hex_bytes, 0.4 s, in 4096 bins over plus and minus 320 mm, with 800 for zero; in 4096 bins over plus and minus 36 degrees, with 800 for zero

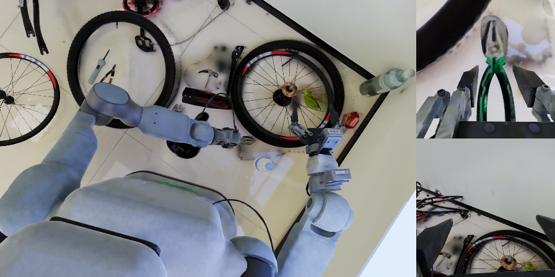R 301 682 133, 1 28 96, 100 0 -1, 101. L 143 1155 52, 56 83 -2, -3 -1 -100, 44. Camera 1204, 1 100 5, 100 -1 0

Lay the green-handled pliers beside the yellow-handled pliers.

8008008008008008000007FD7FF8928027FB800921
